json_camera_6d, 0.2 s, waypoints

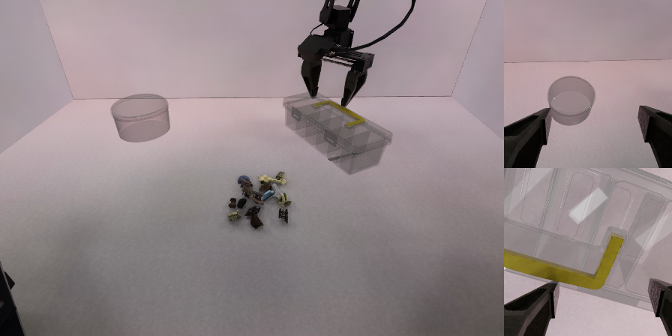R 170 -163 652, 1 79 62, -74 -41 53, 69. L -254 -216 304, 13 -19 97, 99 -3 -14, 69. Camera 337, -1 -81 -59
{"right": {"position": [0.170, -0.163, 0.652], "rotation": [-0.672, 0.461, -0.580, -0.741, -0.407, 0.535], "gripper": 0.069}, "left": {"position": [-0.254, -0.216, 0.304], "rotation": [-0.051, -0.982, -0.183, 0.990, -0.025, -0.141], "gripper": 0.069}}

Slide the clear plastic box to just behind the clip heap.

{"right": {"position": [0.131, -0.131, 0.632], "rotation": [-0.505, 0.515, -0.693, -0.863, -0.286, 0.416], "gripper": 0.069}, "left": {"position": [-0.254, -0.217, 0.304], "rotation": [-0.051, -0.982, -0.184, 0.990, -0.025, -0.140], "gripper": 0.069}}
